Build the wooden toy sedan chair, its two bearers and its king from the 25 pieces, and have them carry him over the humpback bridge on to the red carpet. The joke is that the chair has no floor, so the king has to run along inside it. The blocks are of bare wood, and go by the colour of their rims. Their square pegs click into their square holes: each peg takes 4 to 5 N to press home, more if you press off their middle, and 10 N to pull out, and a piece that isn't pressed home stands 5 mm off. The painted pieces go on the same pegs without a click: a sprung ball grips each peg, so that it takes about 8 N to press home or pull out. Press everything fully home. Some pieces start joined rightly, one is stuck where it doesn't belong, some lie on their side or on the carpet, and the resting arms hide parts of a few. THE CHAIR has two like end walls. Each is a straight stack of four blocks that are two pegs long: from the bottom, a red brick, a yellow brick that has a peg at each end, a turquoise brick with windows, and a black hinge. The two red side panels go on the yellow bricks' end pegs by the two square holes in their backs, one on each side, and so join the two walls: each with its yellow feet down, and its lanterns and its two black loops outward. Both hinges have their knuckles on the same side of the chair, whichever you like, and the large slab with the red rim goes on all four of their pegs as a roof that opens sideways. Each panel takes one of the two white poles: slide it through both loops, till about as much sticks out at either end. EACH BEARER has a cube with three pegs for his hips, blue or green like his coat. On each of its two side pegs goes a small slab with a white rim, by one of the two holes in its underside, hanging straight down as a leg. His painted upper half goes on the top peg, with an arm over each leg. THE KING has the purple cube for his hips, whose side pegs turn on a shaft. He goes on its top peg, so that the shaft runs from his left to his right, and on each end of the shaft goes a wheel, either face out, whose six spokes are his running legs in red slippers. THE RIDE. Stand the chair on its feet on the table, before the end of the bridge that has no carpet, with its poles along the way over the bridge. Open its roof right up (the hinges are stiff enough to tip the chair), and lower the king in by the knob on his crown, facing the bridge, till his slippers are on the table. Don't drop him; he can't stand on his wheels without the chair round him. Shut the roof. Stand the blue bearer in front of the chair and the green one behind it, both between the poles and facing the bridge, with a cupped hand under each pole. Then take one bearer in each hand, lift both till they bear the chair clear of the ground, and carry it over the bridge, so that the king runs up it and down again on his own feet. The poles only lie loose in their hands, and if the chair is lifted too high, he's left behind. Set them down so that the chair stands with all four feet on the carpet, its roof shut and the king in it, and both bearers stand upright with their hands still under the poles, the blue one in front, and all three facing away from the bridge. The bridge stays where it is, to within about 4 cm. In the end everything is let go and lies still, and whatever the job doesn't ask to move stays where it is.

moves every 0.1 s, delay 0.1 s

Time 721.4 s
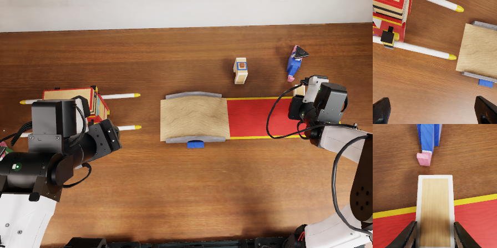C568 R586687349507568573600499491031 L450648303515586548590468530074

R420465509511473489490 L541490526478474467500
R419466505511473489490 L540493525477474470500
R420467498512473490490 L537498521479476474500
R420468493513473490490 L534500519481479478500
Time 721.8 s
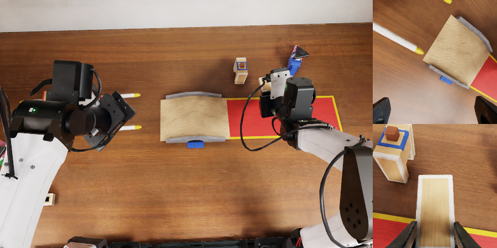C568 R558680352489563577597491521031 L461648312530589533567455559074

R421468487513474491490 L528502514485483483500
R421471481513474491490 L524504511488487487500
R423472474513475492490 L517503507493492491500
R425473470513475493490 L512500507497495494500
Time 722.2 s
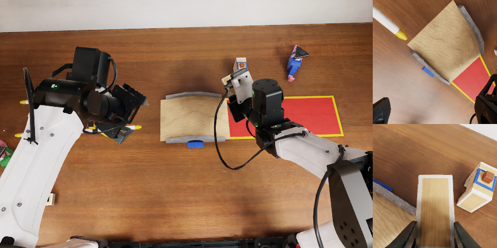C568 R531673348469557577586482548031 L469652315539589524550458576074

R429474463513476493490 L508496506500497496500
R431475459514476494490 L506496505500499497500
R437476456514477495490 L505496504
R444480454513478495490 L505496504
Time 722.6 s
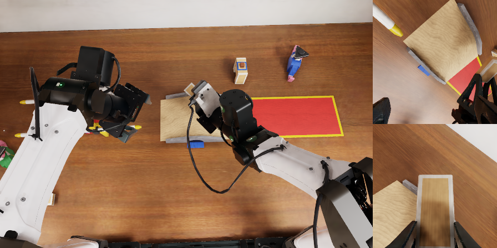C568 R505667338450550571568472568031 L470652316540589524546458578074

R457485458511482495490 L504496504
R466486462510485496490 L504495504
R476488469509489497490 L505495504
R482489474508492498490 L504495504
